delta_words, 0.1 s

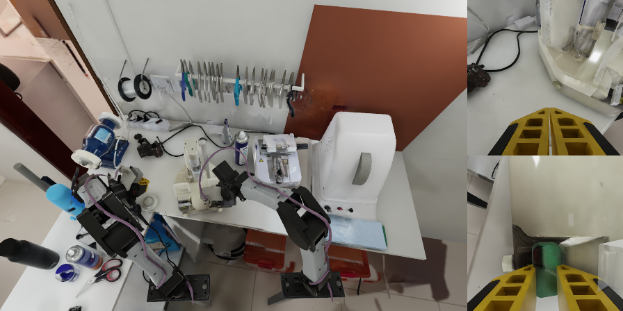R -51 942 402, -39 91 15, -16 -23 96, 16. L -326 862 431, 65 47 59, 67 0 -74, 0. Camera 1000, 0 84 54, 100 0 0

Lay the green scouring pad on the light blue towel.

R right 28 up 45 near 24 cw 3 tipleft 1 close 3 L tipaway 0
